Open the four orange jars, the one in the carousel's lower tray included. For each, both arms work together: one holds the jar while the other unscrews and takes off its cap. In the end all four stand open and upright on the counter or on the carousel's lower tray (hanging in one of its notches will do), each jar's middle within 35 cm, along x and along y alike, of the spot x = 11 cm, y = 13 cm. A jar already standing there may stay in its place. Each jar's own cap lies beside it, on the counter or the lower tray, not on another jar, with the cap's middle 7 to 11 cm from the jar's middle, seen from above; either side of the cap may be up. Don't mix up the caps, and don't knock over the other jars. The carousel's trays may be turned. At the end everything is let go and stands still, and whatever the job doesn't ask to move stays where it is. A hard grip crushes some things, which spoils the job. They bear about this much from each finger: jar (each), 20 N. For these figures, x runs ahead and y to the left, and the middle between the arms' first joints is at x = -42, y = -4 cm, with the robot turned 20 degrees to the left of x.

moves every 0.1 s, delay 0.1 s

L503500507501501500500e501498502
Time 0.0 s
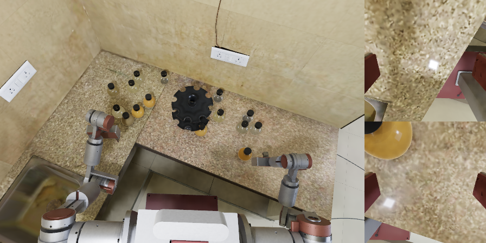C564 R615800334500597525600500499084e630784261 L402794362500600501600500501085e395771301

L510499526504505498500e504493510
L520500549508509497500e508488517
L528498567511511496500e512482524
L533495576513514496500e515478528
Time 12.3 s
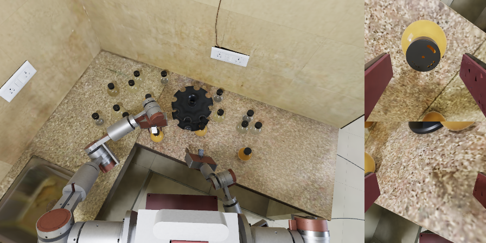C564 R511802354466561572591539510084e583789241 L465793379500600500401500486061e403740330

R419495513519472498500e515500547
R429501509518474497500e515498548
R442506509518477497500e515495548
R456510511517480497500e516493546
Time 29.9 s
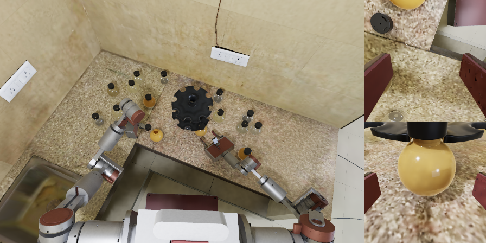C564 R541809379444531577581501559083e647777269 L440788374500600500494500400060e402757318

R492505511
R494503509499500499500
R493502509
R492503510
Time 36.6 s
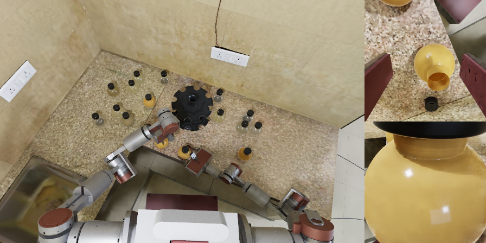C564 R506817355426532559563501578082e633784267 L491794362501600497415500448060e426749323

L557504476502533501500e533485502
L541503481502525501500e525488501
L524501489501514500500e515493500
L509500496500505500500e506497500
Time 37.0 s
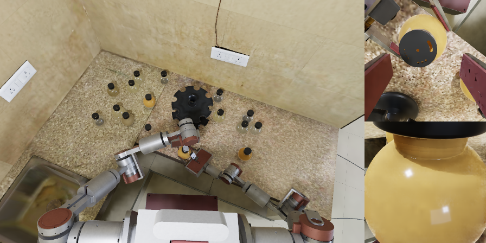C564 R506817355426532559563501578082e633784267 L508795353500600500402500483060e437744323

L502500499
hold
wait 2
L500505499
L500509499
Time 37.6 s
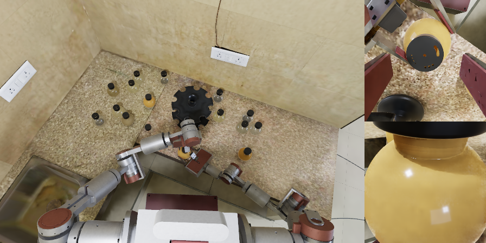C564 R506817355426532559563501578082e633784267 L509795353500600500401500483060e438744323

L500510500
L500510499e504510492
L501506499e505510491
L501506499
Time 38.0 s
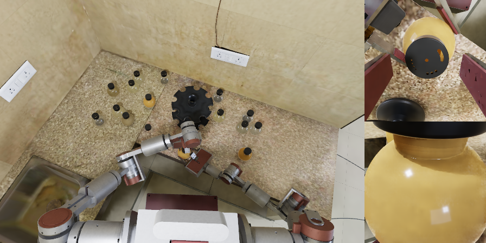C564 R506817355426532559563501578082e633784267 L510799353500600500401500484060e438746321

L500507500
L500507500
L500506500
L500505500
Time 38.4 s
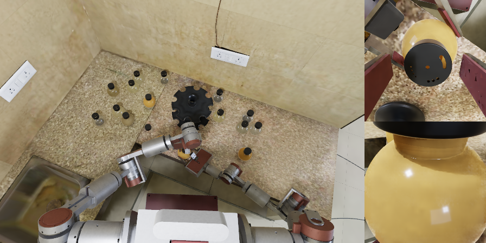C564 R506817355426532559563501578082e633784267 L510801353500600500401500484060e439748319

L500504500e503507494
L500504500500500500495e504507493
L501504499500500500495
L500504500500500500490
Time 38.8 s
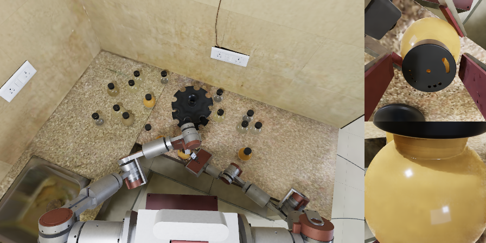C564 R506817355426532559563501578082e633784267 L510803353500600500401500484057e439750318

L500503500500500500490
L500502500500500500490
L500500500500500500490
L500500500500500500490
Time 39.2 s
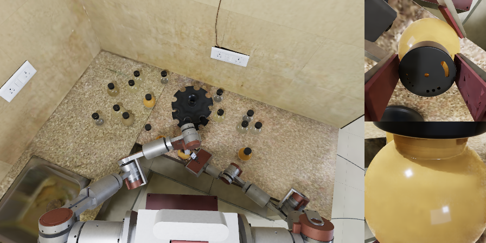C564 R506817355426532559563501578082e633784267 L509804353500600500401499484043e439750318

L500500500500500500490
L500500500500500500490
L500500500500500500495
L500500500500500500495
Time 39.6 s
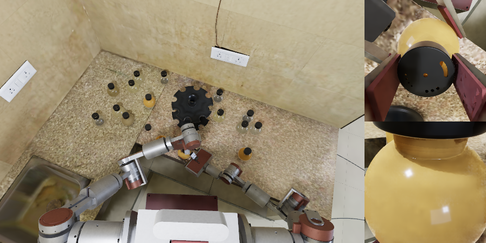C564 R506817355426532559563501578082e633784267 L509804353500600500401499484042e440750317

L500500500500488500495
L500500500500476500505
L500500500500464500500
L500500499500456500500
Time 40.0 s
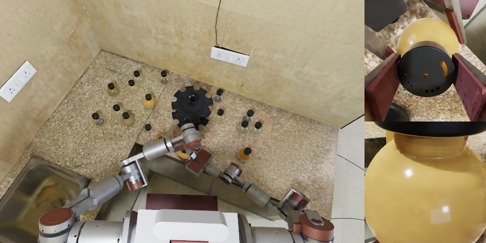C564 R506817355426532559563501578082e633784267 L509804353499600500413499451042e442752315

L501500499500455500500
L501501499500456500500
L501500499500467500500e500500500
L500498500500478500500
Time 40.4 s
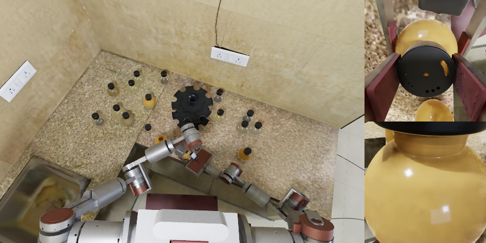C564 R506817355426532560563501578082e633784267 L509804353500600500458500409042e445755311

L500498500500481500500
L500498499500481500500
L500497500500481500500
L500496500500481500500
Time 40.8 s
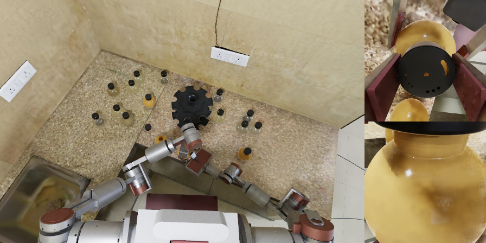C564 R506817355426531560563501578082e633784267 L509804353500600500486500401042e445754312

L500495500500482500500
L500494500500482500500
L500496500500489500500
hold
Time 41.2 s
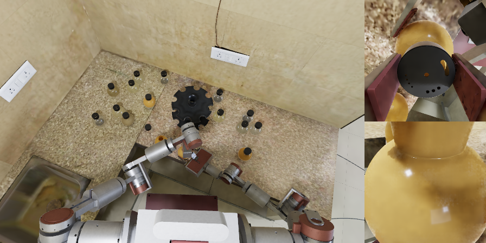C564 R506817355426532560563501578082e633784267 L509802353500600500510500400042e445754312

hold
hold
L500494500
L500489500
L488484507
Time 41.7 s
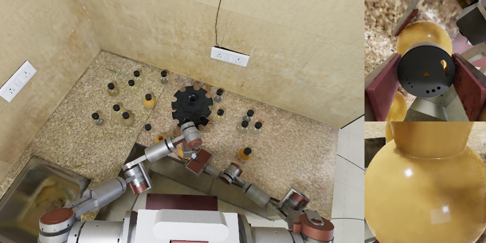C564 R506817355426532560563501578082e633784267 L509800353500600500510500401042e443752314

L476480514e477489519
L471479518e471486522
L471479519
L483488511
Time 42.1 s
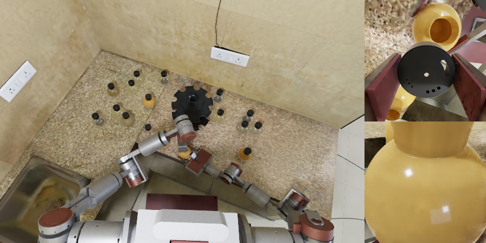C564 R506817355426532560563501578082e633784267 L500791360500600500510500400042e438749320

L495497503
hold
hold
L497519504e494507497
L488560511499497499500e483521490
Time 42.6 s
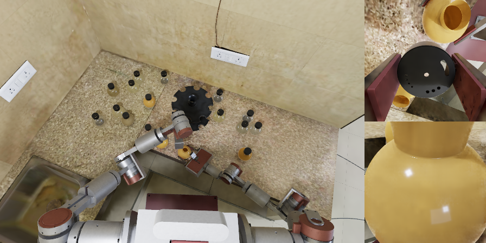C564 R506817355426532560563501578082e633784267 L498792361501600500510500400042e433750320

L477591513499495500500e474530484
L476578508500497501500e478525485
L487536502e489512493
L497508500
